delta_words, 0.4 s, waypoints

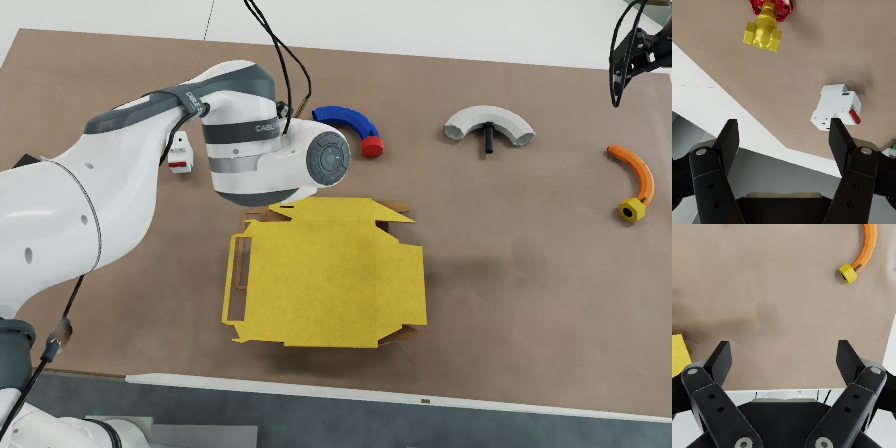R 456 584 489, 2 100 -1, 100 -2 -10, 87. L -144 798 556, -42 70 57, -48 37 -80, 70. Camera 965, 1 90 43, 100 -2 0

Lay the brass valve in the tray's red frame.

R open 1 L right 38 down 69 away 27 tipaway 3 cw 10 tipleft 16 close 1
